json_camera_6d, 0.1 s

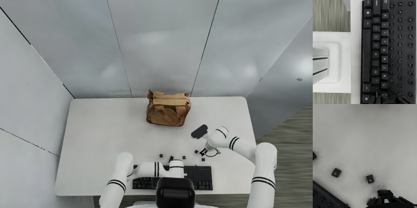R 279 280 1214, 0 43 90, 80 -55 26, 14. L 86 409 1144, 1 44 90, 1 -90 44, 22. Camera 1246, -1 -43 -90
{"right": {"position": [0.279, 0.280, 1.214], "rotation": [-0.604, -0.717, 0.349, 0.797, -0.545, 0.260], "gripper": 0.014}, "left": {"position": [0.086, 0.409, 1.144], "rotation": [-1.000, -0.008, 0.016, 0.014, -0.900, 0.436], "gripper": 0.022}}

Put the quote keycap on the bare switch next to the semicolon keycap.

{"right": {"position": [0.252, 0.288, 1.182], "rotation": [-0.305, -0.858, 0.414, 0.952, -0.279, 0.123], "gripper": 0.000}, "left": {"position": [0.085, 0.404, 1.133], "rotation": [-1.000, -0.002, 0.013, 0.008, -0.899, 0.438], "gripper": 0.029}}
